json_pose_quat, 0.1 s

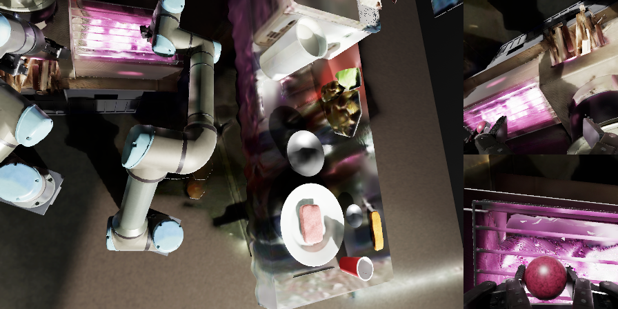R 697 101 194, 14 7 -99, -57 82 -2, 50. L 369 320 419, 49 1 -87, -2 100 0, 87. Camera 0 8 1276, 33 -32 -89, 32 -85 42
{"right": {"position": [0.697, 0.101, 0.194], "rotation": [0.077, -0.300, 0.951, 0.013], "gripper": 0.050}, "left": {"position": [0.369, 0.320, 0.419], "rotation": [0.254, -0.012, 0.967, 0.001], "gripper": 0.087}}

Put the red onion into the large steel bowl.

{"right": {"position": [0.697, 0.101, 0.198], "rotation": [0.076, -0.300, 0.951, 0.014], "gripper": 0.009}, "left": {"gripper": 0.088}}
